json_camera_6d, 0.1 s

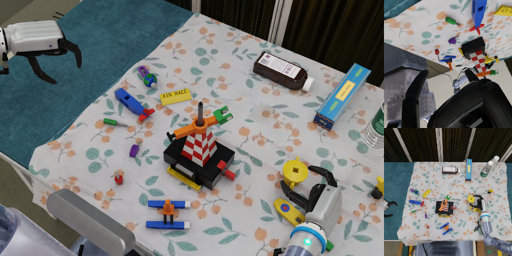R 232 105 861, -47 -72 51, 88 -38 27, 66, tips -36 52 130, -37 136 138, -33 84 80, -50 84 71, -68 90 65. L -282 -126 888, 54 80 26, 81 -58 10, 55, tips 47 53 130, 50 128 138, 39 83 80, 54 84 68, 70 91 59. Camera 822, 0 -57 -82
{"right": {"position": [0.232, 0.105, 0.861], "rotation": [0.001, -0.573, -0.820, 0.884, -0.383, 0.269], "gripper": 0.066, "thumb": [-0.036, 0.052, 0.130], "index": [-0.037, 0.136, 0.138], "middle": [-0.033, 0.084, 0.080], "ring": [-0.050, 0.084, 0.071], "little": [-0.068, 0.090, 0.065]}, "left": {"position": [-0.282, -0.126, 0.888], "rotation": [-0.229, -0.154, 0.961, 0.807, -0.582, 0.099], "gripper": 0.055, "thumb": [0.047, 0.053, 0.130], "index": [0.050, 0.128, 0.138], "middle": [0.039, 0.083, 0.080], "ring": [0.054, 0.084, 0.068], "little": [0.070, 0.091, 0.059]}}

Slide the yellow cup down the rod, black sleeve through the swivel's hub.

{"right": {"position": [0.230, 0.101, 0.864], "rotation": [0.002, -0.572, -0.820, 0.883, -0.384, 0.270], "gripper": 0.074, "thumb": [-0.036, 0.053, 0.130], "index": [-0.037, 0.135, 0.138], "middle": [-0.033, 0.084, 0.080], "ring": [-0.050, 0.084, 0.071], "little": [-0.068, 0.090, 0.065]}, "left": {"position": [-0.282, -0.126, 0.888], "rotation": [-0.228, -0.155, 0.961, 0.808, -0.581, 0.098], "gripper": 0.060, "thumb": [0.047, 0.053, 0.130], "index": [0.050, 0.127, 0.138], "middle": [0.039, 0.083, 0.080], "ring": [0.054, 0.084, 0.068], "little": [0.070, 0.091, 0.059]}}
